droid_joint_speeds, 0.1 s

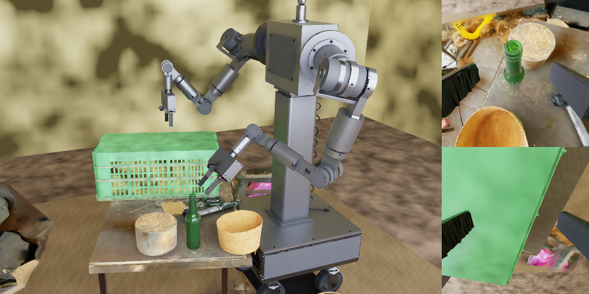R joints 121 -61 -70 -102 9 139 -8, 420 -533 319, 2 0 -100, -1 -100 0, 96. L joints 79 94 -48 -94 37 86 -55, 459 222 262, 70 3 -71, 4 -100 0, 76. Camera 942 1736 1013, -32 -88 -34, -94 34 0

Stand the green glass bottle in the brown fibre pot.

[0.00, 0.00, 0.00, 0.00, 0.00, 0.00, 0.00, 0.00, -0.07, -0.04, -0.05, 0.20, -0.08, -0.17, -0.07, 0.28]
